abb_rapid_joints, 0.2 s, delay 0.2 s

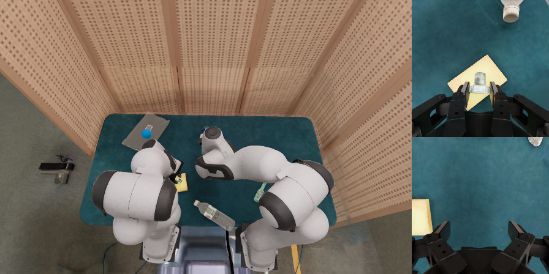R joints 25 -3 15 -150 2 146 -22, 332 26 143, 0 0 -100, 26 -97 0, 85. L joints 19 -14 -26 -173 -47 144 103, 256 197 80, -13 -31 -94, -93 37 0, 29. Camera -134 34 1268, 49 2 -87, 7 -100 2
T_ROB_R: MoveAbsJ [24.6,-3.5,15.1,-149.8,2.1,146.2,-21.8], vmax, fine, tool0;
T_ROB_R: g_MoveTo 84.7;
T_ROB_L: MoveAbsJ [19.3,-14.4,-26.3,-172.6,-46.7,144.4,103.0], vmax, fine, tool0;
T_ROB_L: g_MoveTo 29.4;

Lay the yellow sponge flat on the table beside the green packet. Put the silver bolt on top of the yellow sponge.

T_ROB_R: MoveAbsJ [24.6,-3.3,15.1,-149.6,2.1,146.3,-21.8], vmax, fine, tool0;
T_ROB_R: g_MoveTo 84.9;
T_ROB_L: MoveAbsJ [19.3,-13.3,-26.2,-171.7,-46.7,144.5,102.8], vmax, fine, tool0;
T_ROB_L: g_MoveTo 0.0;
